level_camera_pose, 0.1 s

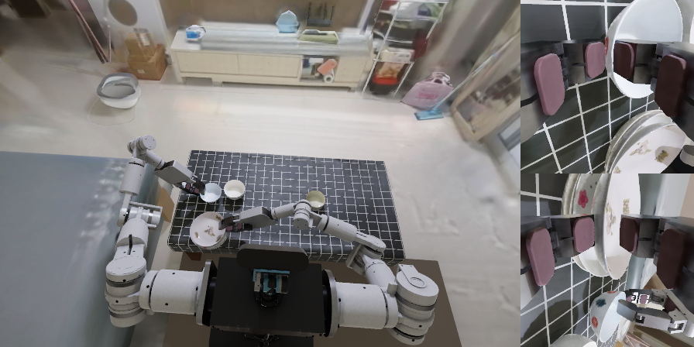R -176 1306 503, -85 52 -2, -52 -85 -1, 27. L -309 1348 724, 55 83 -8, 82 -56 -13, 17. Camera 1388, 1 84 54, 100 -1 0
R456827376415552498448415499027 L423837431555583492582444487017

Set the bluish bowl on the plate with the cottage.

R458827376415552498448415499029 L423836431555583492582444487016
